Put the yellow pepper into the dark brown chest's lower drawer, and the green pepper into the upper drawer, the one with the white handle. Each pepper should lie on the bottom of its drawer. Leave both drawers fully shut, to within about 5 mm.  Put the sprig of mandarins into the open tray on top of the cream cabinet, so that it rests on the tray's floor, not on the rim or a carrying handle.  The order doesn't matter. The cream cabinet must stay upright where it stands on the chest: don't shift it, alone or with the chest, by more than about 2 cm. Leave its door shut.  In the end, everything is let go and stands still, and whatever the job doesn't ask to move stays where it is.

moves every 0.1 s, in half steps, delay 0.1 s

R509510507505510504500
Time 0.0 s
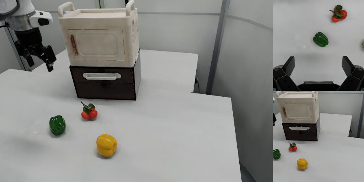C534 R404587419495599513593510464089e365534298

R521518516511518509500
R543540533522538517489
R559558545532554524489
R572570551537566531482
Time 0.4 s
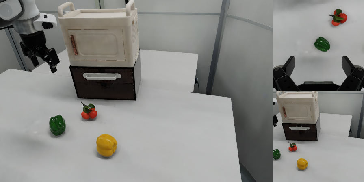C534 R409591423492597523586518453078e366534298

R576576552538570532492
R575576553540572533485
R572574553540574533492
R572572553539574535485
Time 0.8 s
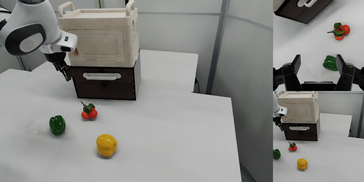C534 R421603433489588547560543433063e368534299

R572570553539574535492
R575570553539574535485
R577570554538572532492
R572566551535566530487
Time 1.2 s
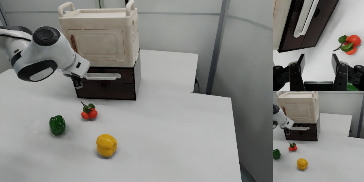C534 R433614441497574567523566428047e371536305

R565560550533560526494
R549544541525544520493
R542528535519532515500
R529508528514518508500
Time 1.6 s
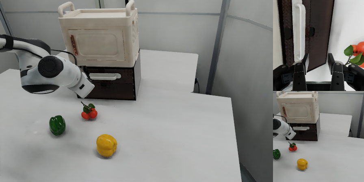C534 R440624446508565576496576435040e373540312

R523494520510510503500
R513490515507504501500
R510488513
R507490511
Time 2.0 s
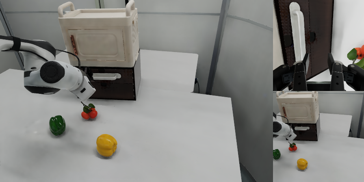C534 R442624448510563577492578438040e375541314

R507492511
R507496508
R506500505
R503502502
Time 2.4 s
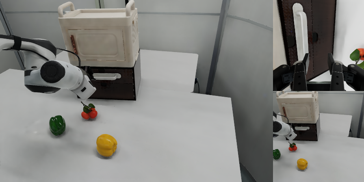C534 R443623449510561578492579439040e375541314

hold
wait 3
R503500515
R507500531
R515504565
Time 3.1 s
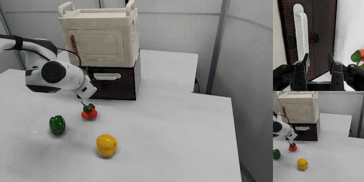C534 R443623450510561579492579440040e376543316

R522510593
R521522600
R521532597
R517536579
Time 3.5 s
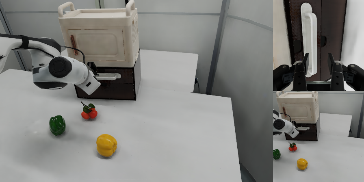C534 R446625463510561579493580440040e379549324

R517534563
R514526544
R510516530
R505508519
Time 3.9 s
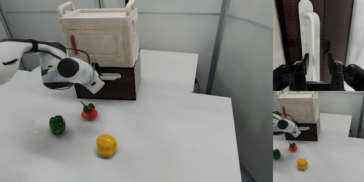C534 R447629469509560579492580440040e381554329

R503502512
R501500506496502499461
R500500503496502499460
R499500502496502499462
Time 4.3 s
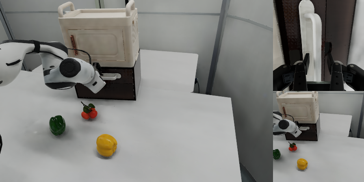C534 R448629470509560579492580440021e382555331

R499502502496502499480
R499504502496502499486
R499504502497502500485
R497504500499500502485
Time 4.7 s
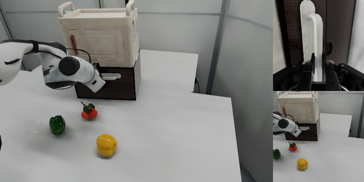C534 R448629470511561578492579439015e381555331

hold
R497504500
hold
hold
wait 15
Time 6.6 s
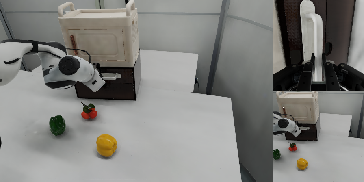C534 R448629470510561578492579439015e381555331

hold
R496504482
R494502462
R488502420
R483502375
R478502336
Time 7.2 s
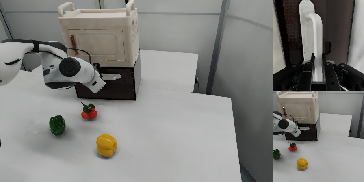C534 R447629465509560580490580441015e381551326

R476502312494500495490
R476502309494502495490
R476500312494502495490
R480500340494500495490
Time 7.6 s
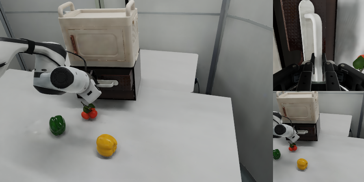C534 R445628448509560580490580441015e378544317

R483500368494500495490
R488500405495500494490
R491500433496500495490
R495500451498500493490
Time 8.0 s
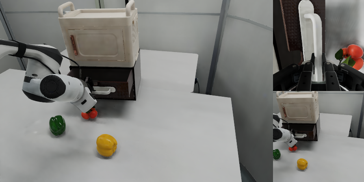C534 R443629437509561579490579440015e375539309

R496500459498500493490
R497500462498500493490
R497500462496500495490
R496500466496500495490
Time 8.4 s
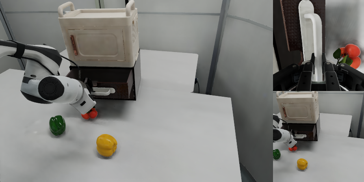C534 R443629435509561579490579440015e374538307

R498500473496500495490
R499500484
R499500494
hold
